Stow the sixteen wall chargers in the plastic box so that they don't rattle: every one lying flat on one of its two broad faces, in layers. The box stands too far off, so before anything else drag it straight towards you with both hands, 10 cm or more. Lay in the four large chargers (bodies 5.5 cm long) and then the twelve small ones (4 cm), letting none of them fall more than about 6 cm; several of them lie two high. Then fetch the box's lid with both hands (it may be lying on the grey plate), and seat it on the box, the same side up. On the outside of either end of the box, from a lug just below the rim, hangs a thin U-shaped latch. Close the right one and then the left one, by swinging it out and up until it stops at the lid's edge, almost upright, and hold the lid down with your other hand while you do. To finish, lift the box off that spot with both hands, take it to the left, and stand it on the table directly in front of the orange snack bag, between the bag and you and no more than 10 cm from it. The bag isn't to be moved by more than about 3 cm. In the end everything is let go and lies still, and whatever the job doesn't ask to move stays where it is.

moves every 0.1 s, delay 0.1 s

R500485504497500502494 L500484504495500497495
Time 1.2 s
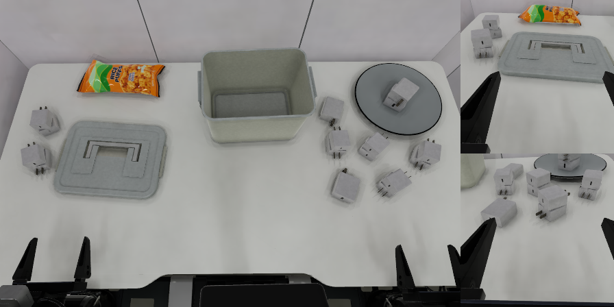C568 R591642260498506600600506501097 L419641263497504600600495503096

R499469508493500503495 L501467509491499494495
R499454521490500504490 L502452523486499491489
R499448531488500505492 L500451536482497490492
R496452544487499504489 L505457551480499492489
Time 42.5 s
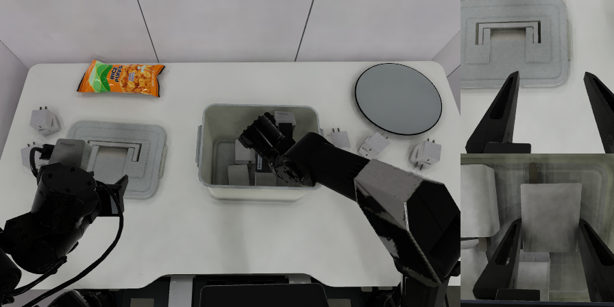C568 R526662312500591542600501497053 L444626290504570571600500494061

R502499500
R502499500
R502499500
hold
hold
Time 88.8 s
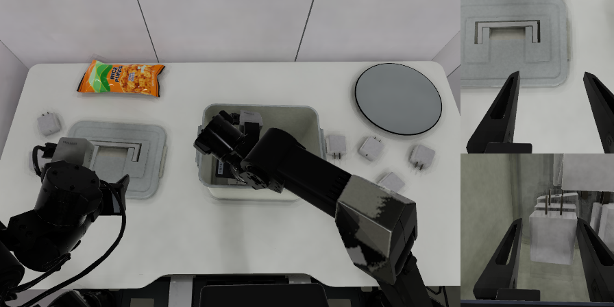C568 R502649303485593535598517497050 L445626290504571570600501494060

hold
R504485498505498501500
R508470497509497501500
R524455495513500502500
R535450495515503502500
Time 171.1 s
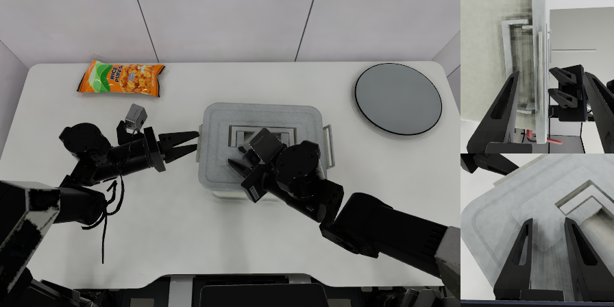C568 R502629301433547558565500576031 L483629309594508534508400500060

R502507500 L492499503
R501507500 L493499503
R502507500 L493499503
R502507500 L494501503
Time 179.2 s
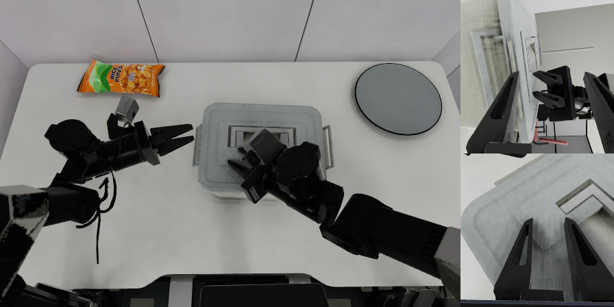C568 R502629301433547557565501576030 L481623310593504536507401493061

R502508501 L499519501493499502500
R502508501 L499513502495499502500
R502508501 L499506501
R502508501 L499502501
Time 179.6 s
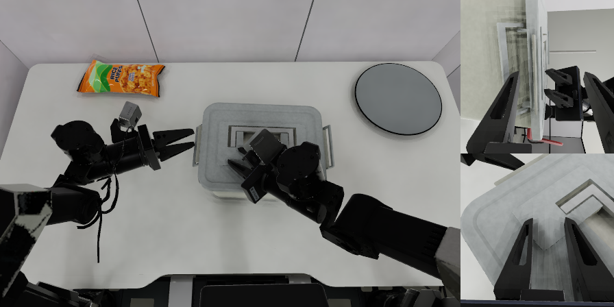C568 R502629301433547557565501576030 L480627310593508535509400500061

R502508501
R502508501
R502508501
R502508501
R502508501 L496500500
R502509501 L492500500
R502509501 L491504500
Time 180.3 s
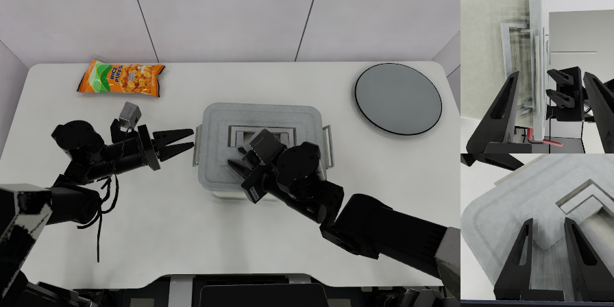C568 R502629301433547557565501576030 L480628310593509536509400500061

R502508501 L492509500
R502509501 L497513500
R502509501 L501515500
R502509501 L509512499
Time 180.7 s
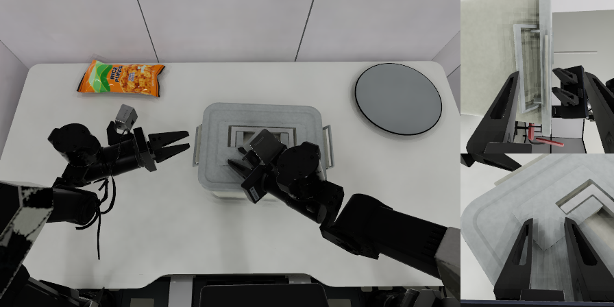C568 R502629301433547557565501576030 L478631310593508536509400499061

R502509501 L515509499
R502509501 L519504498
R502509501 L520502498
R502509501 L518500498
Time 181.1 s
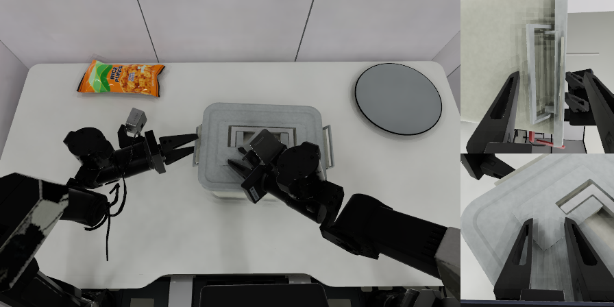C568 R502629301433547557565501576030 L483634310593509537509400500061

R502509501 L516499498
R502509501 L509497498
R502509501 L504495498
R502509501 L501493499
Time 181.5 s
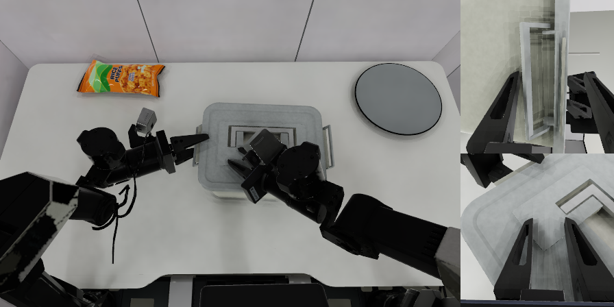C568 R502629301433547557565501576030 L487634310593509536510400500061

R502509501 L501491499
R502509501 L501491499
R502509501 L501493498
R502509501 L501495498
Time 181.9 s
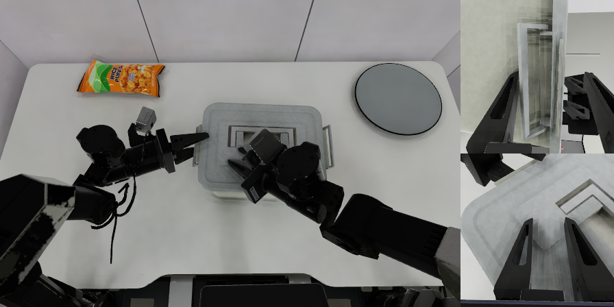C568 R502629301433547557565501576030 L487633311593510537510401502061

R502509501 L501496499
R502509501 L501496499
R502508501 L501496499
R502509501 L501496499
R502509501 L501497499
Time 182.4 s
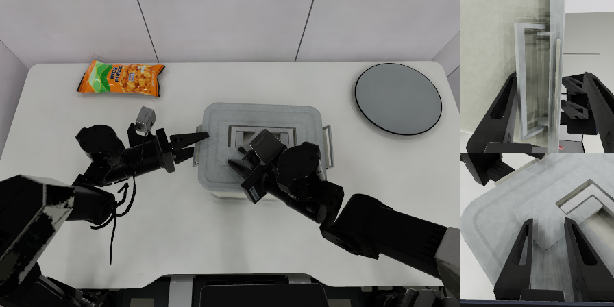C568 R502629301433547557565501576030 L487632311593510537510401502061

R502509501 L501497499
R502509501 L501498499
R502509501 L501498499
R502509501 L501498499
R502509501 L501498499
R502508501 L501498499
R502509501 L501498499
R502509501 L501498499
R502509501 L501498499
R502509501
R502509501
R502509501
R502509501
R502509501 L499498499
R502509501 L497497499
R502509501 L495497500
R502509501 L493498501
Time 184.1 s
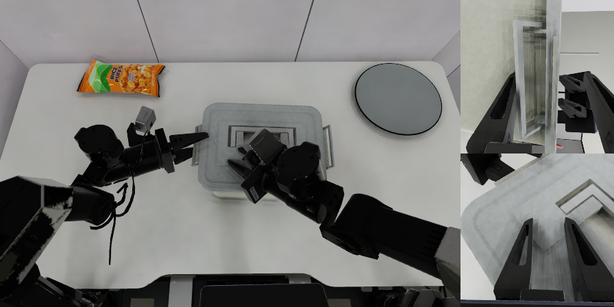C568 R502629301433547558565501576030 L487631310593509536509400501061

R502509501 L491501503
R502509501 L490504504
R502509501 L489507505498497501500
R502509501 L488509506497496501500
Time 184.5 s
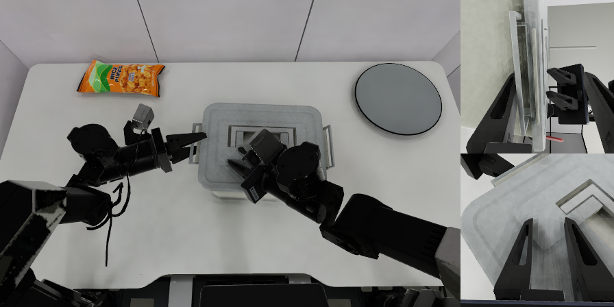C568 R502629301433547558565501576030 L486628308594507533508400498061

R502509501 L488509507497496502500
R502509501 L488510507496496502500
R502509501 L488509506496496502500
R502509501 L489509506497496502500
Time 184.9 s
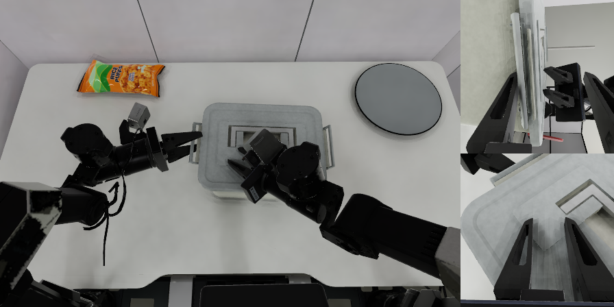C568 R502629301433547558565501576030 L484627309594506533507400498061

R502509501 L489508506497497502500
R502509501 L490508506497497502500
R502508501 L490507507497496502500
R502509501 L491507507497496502500
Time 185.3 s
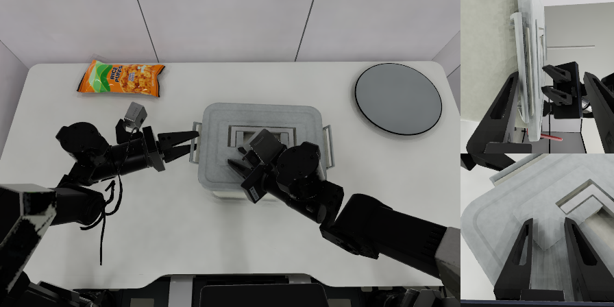C568 R502629301433547558565501576030 L483626308594506533507400498061

R502509501 L492507507498496502500
R502509501 L493508507498496502500
R502509501 L493509507497496502500
R502509501 L493510506497496502500
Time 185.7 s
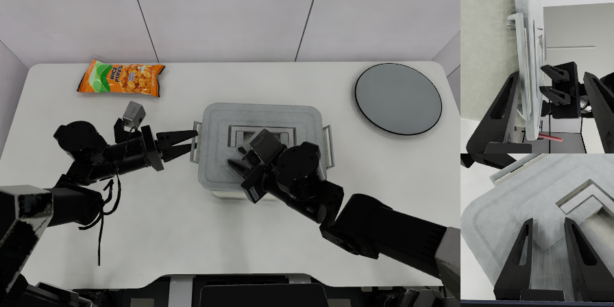C568 R502629301433547558565501576030 L483626308594507533508400499061

R502509501 L493510506497497501500
R502509501 L493510506498497501500
R502509501 L495509506498497502500
R502508501 L497507503497498501500
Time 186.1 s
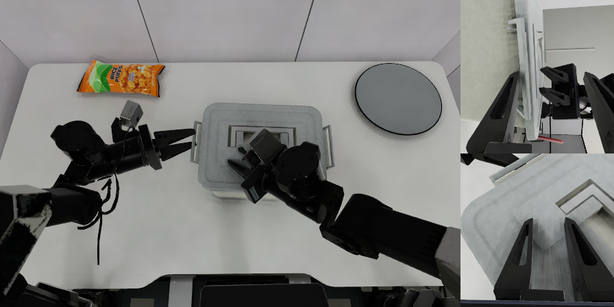C568 R502629301433547558565501576030 L481626309594507535508400498061

R502509501 L499504501
R502509501 L499502501
R502509501 L500502501
R502509501
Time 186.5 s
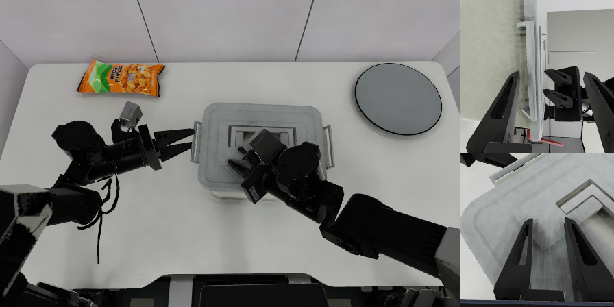C568 R502629301433547558565501576030 L481627310593508536509400500061

R502509501
R502509501
R502506501 L501500500500500502500
R502504501 L501499500500500504500
R502504501 L502496499501500505500
R502505501 L503493499502500506500
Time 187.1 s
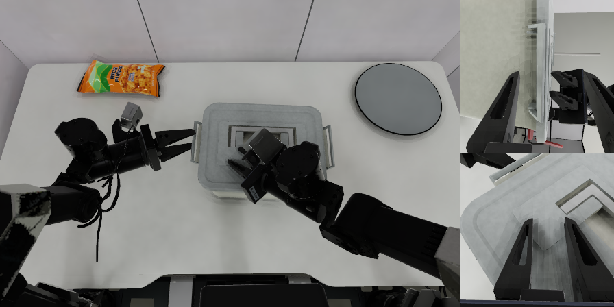C568 R502629301433547557565501576030 L481629310592513536512401503061

R502505501 L505493498502501507500
R502505501 L505493497502501508500
R502505501 L505493497502500509500
R502505501 L505492497502499509500
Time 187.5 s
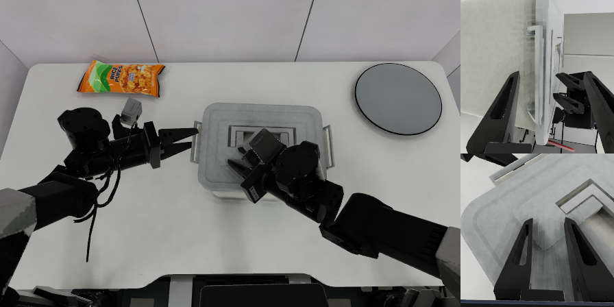C568 R502629301433547557565501576030 L482629311590523537523403503061

R502505501 L506492497503500509500
R502505501 L506492497503500510500
R502505501 L505493497502500510500
R502505501 L505493497502500510500
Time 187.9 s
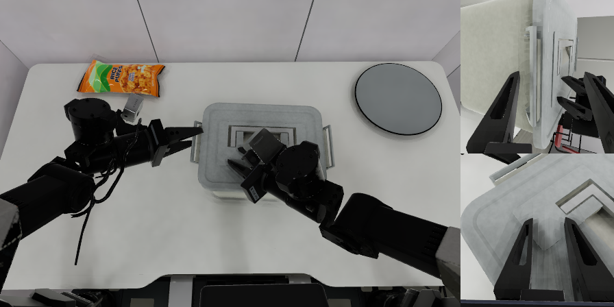C568 R502629301433547557565501576030 L483628311585535539537407502061

R502505501 L505494497502500511500
R502505501 L506495497502500511500
R502505501 L506495497502500511500
R502505501 L506495497502500511500
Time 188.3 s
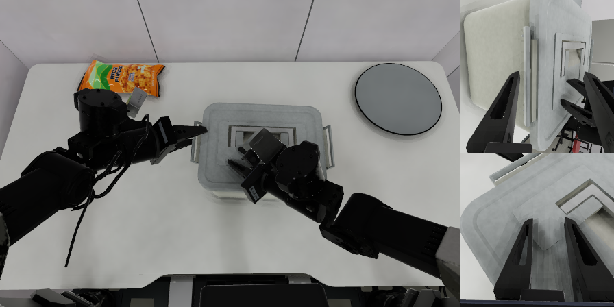C568 R502629301433547557565501576030 L484627311578547542551414502061

R502505501 L505495497501501506500
R502505501 L504495497
R502504501 L504496497
R502505501 L504495497
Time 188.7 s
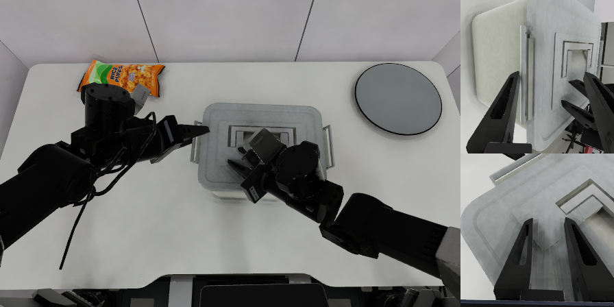C568 R502629301433547557565501576030 L484626311573553543558418503061

R502505501 L504496497
R502505501 L504496497
R502505501 L504496498
R502505501 L504496497
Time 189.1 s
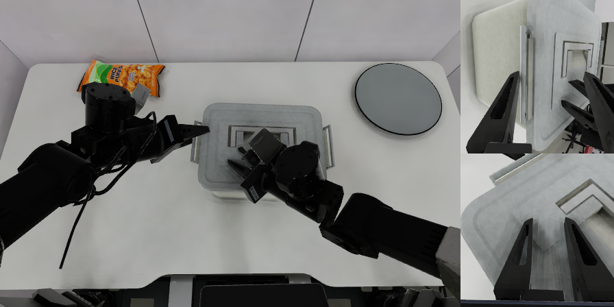C568 R502629301433547557565501576030 L484626311573554543558419503061

R502505501 L504497498
R502505501 L504497498
R502505501 L503497498
R502505501 L502498498
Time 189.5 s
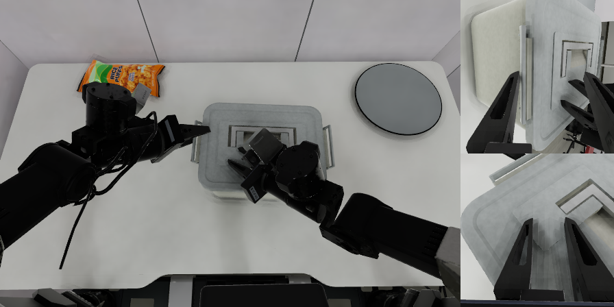C568 R502629301433547557566501576030 L485626311573553542558419502061

R502505501 L502499499
R502505501 L502499499
R501505500
R501505500
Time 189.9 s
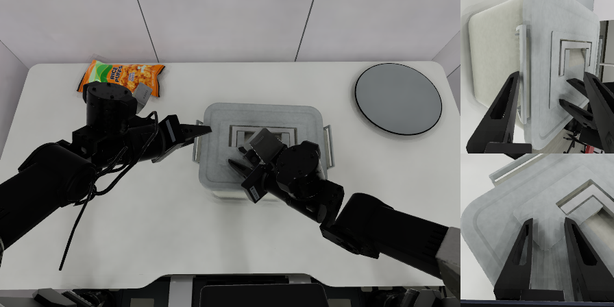C568 R502629301433547558566501575030 L485625310574553542558418501061

R501505500
R501505501
R501505500
R501505500
R501505500
R501505500
R501505500 L496502500
R501505500 L494503500
R501505500 L493502500500500497500
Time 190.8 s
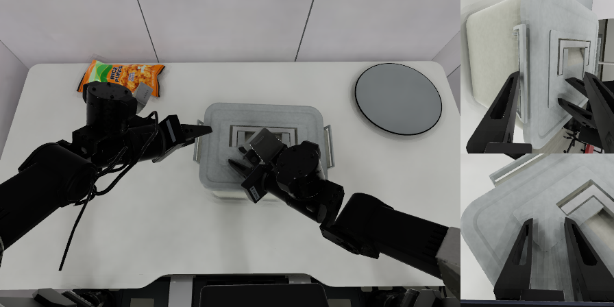C568 R502629301433547558566501575030 L486625310574552541557418500061

R501505500 L491502501499500495500
R501505501 L488503502498500490500
R501505500 L487503503498499486500
R501505500 L485504504498499483500
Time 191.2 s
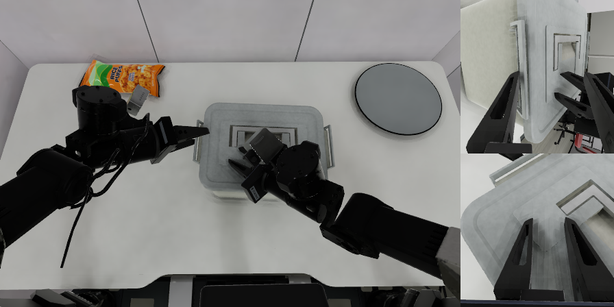C568 R502629301433547558566501575030 L485624309582543538547412499061

R501505501 L484505504497499481500
R501505500 L487506505498498489500
R501505500 L491509506499497498500
R501505500 L494506505499497501500
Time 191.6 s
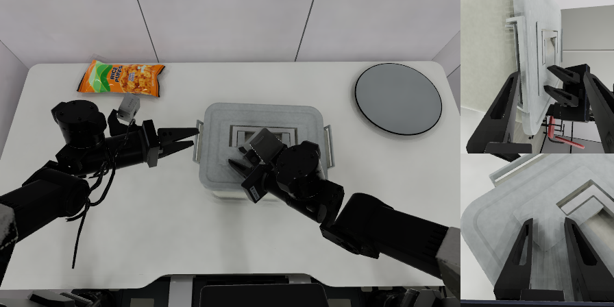C568 R502629301433547558566501575030 L482624309590525535527404498061

R501505500 L494504505499497501500
R501505500 L494504505499496501500
R501505500 L494504505499496501500
R501505500 L496503503
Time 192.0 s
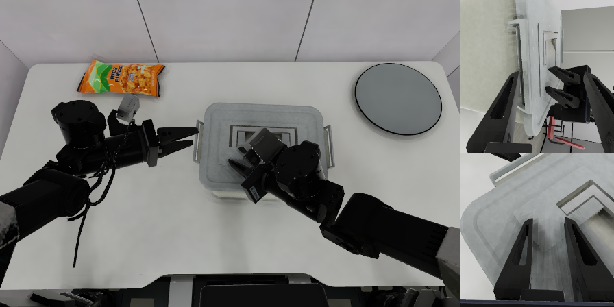C568 R502629301433547558566501575030 L481624309590525536527404499061

R501505500 L497501502
R501505500 L498501502
R501505500
R501505501
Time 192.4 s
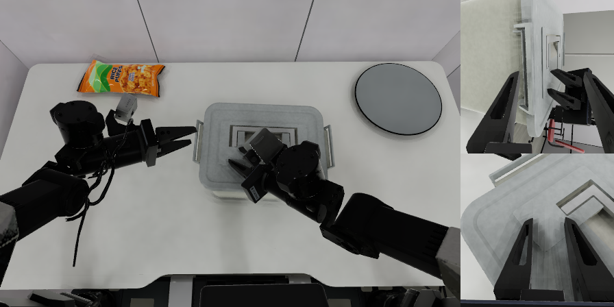C568 R502629301433547558566501575030 L481625310589525537527404499061

R501505500
R501505500
R501493500 L500500497502494501510
R501481500 L501500494504487501510
R515474499495503507500 L504498487506486501506
R527468500491506516500 L505496485507487501500
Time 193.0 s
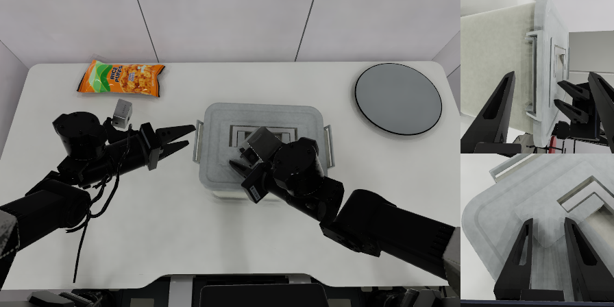C568 R503629300435552555565503576030 L479627311582527551530405502069

R544460506489509522500 L504497485507488501500
R553453512489510526500 L504497485507487501500
R557450517489511528508 L505498485506487501500
R558453519490511528508 L506497484506488501500
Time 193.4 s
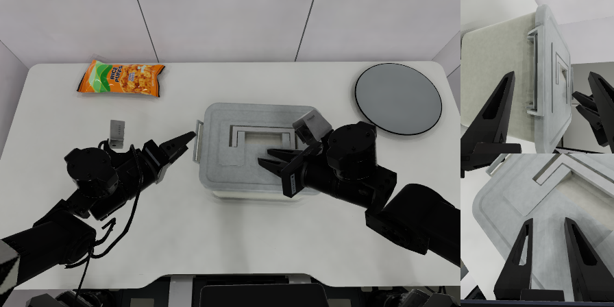C568 R518624299426550545566539564032 L479627307567524571533405501070

R558461521490511526517 L507499485506488501500
R558468522490511525513 L508501486506488501500
R555476524490511525516 L513508488504492501500
R553484525490511524511 L518514490502497500500
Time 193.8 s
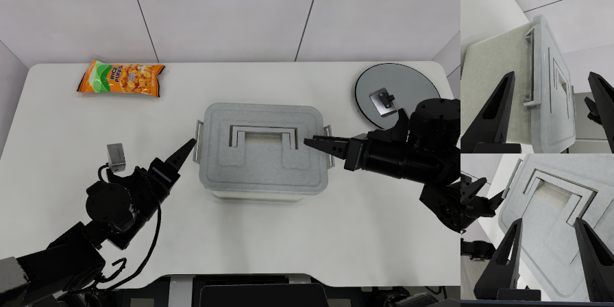C568 R538617305416536541552575540052 L480626304550517585534406499070

R548497525490510522506 L514514494
R544506525489509521500 L508510497
R531517522490507520500 L503503499
R520523521492506518500 L502500499
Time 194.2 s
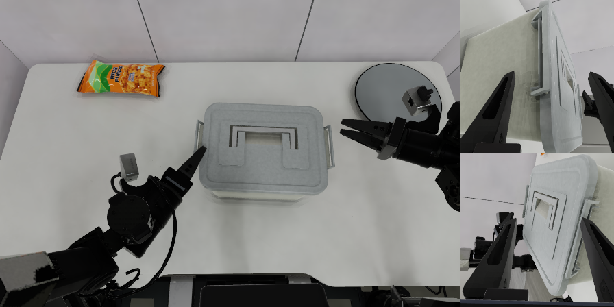C568 R553622313412520542527596511059 L483630302548517586535406500070

R505520513495504513500 L502500498
R497516510497503510500 L502499498
R496503505503501504500
R499490503507500500500
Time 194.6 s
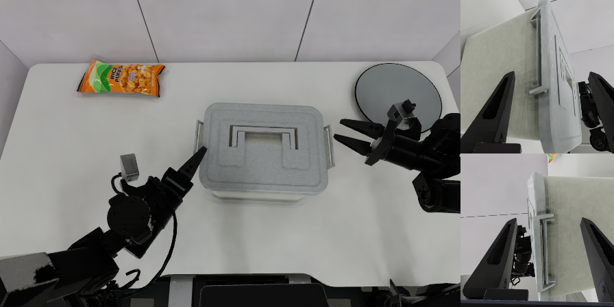C568 R554635317411512543510599492059 L484629302548517586534406499070

R502480503510501499500
R502479504511502499500
R502480504510501499500
R502481503509501499500
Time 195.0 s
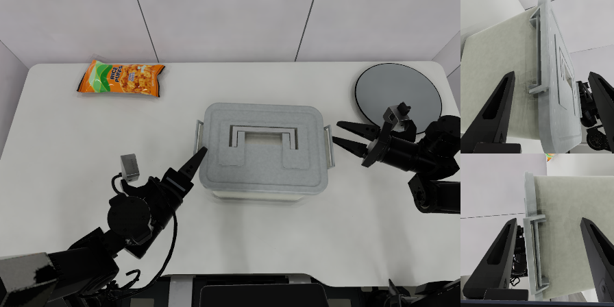C568 R554635317411512543510599492059 L484629302549517586534406499070

R502485503507501500500
R501490503505501500500
R501495502
R501497501
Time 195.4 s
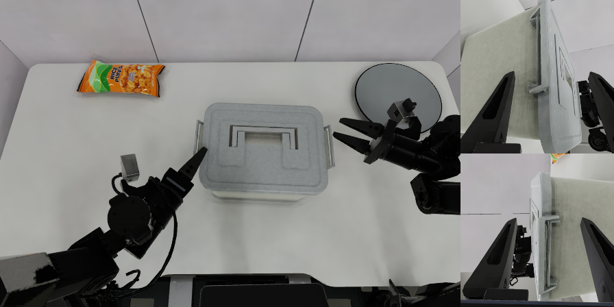C568 R554632317411509544510600499059 L484629302549517586534406499070

R500498501
hold
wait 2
R493500501 L502500500
R485500501 L504500499
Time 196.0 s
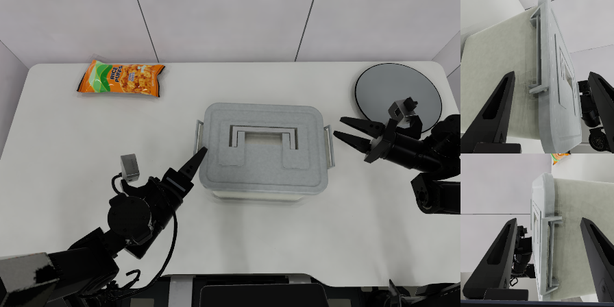C568 R554631318411509545510600499059 L484630302548517586534406499070

R480500499 L505499499
R479501499 L506499499
R481501499 L509498499
R483500499 L513498499
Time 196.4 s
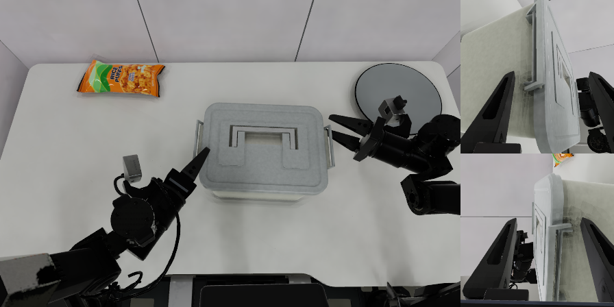C568 R548630318412509546510600500059 L485629301548517586534406499070

R491496499 L510495500
R496493499 L505494500
R498490500 L501490500
R498488499 L501487500
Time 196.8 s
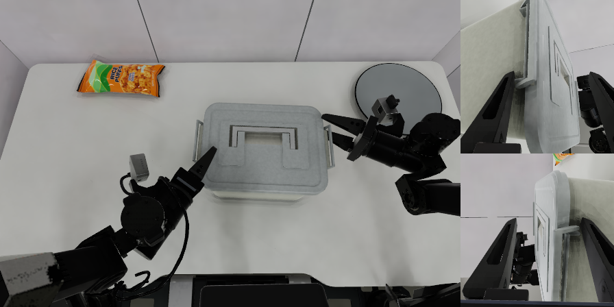C568 R545630319412510546510599498060 L488628301548518586536407500070

R498484499 L501482500
R498480499 L501476500
R499472499504498500500 L501468500502500497500
R499463499506498500500 L501459501503500495500
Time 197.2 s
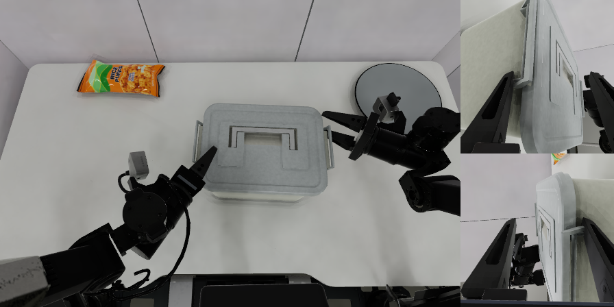C568 R545628318412513545511599492061 L488628301547524585541409504071

R499467499508499501500 L502461501505500493500
R499476499509499501500 L502468501506500492500
R499485499506499500500 L501478501504500494500
R499488499505499500500 L502481501504500495500
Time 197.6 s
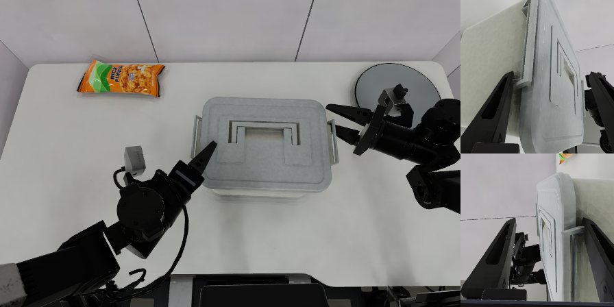C568 R545622319411512545510599494061 L488623301547524585540408504071

R499487499506499500500 L502480501504500494500
R499485499507499501500 L502480501504500494500
R499488499505499501500 L501483501504500495500
R499493498 L501489500502500497500
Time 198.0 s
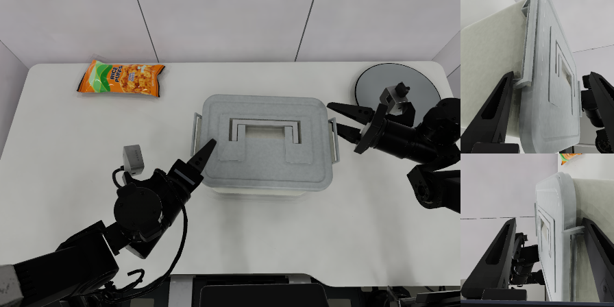C568 R545620319412510545510599497061 L488620301547521586537407502071

R499498498 L501495500
R499499498 L502498500
hold
R498499499
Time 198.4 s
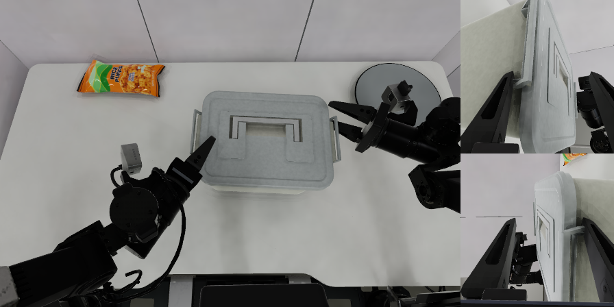C568 R545619319411510545510599499061 L488618302547519586536407501071

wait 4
R490500501 L492500500
R481500502 L483500502
R467501503 L469500503
R459502504 L461499504
R456502503500497500500 L456497504
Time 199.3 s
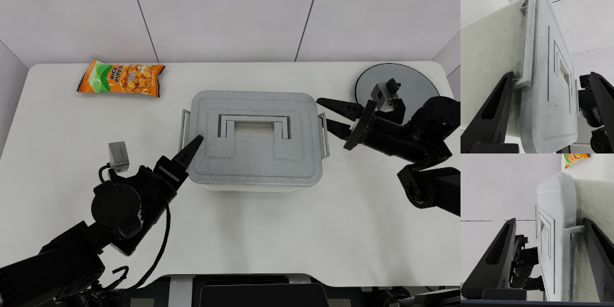C568 R537619320412509547510599499061 L481619302548520586536407502071

R456500503500496500500 L456496504
R456499504500497500500 L456496505502498499500
R455500504 L456497505501497499500
R455501504 L456498504
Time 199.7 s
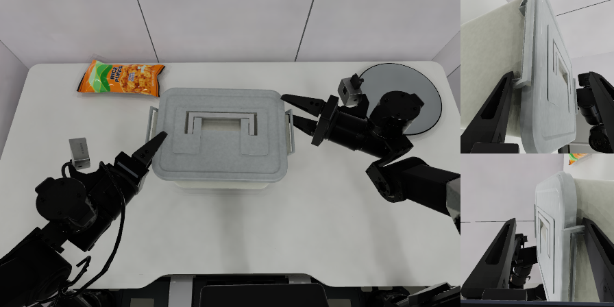C568 R522619322412510546510599498061 L465618304548520586535406502071

R455501504500497500500 L456499504
R456499504501497500500 L456499504
R456498504 L455501505500497501500
R456498504 L456502504500497501500
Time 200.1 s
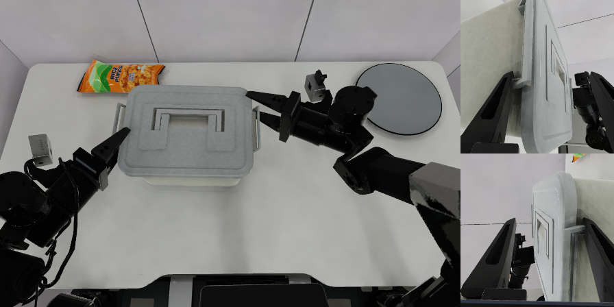C568 R506620324411511544511599498061 L450617305548519586534406501071

R456499504501498501500 L456502505500496500500
R457498505 L456501505499497500500
R457498505 L456503506499497500500
R457497505501498500500 L456505506498497499500
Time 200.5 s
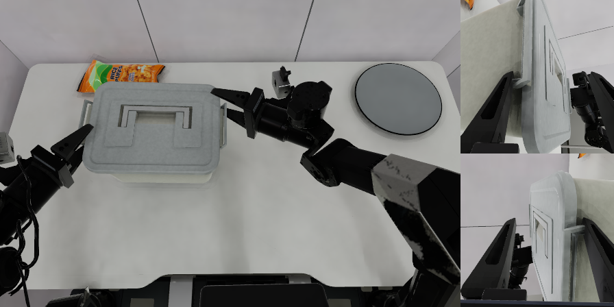C568 R490620326410511543511599498061 L434616306547517587535406500071

R457496505 L456507506497497499500
R457496506 L456508505497497499500
R458495506 L456508505497497498500
R462501505 L461515505496498498500
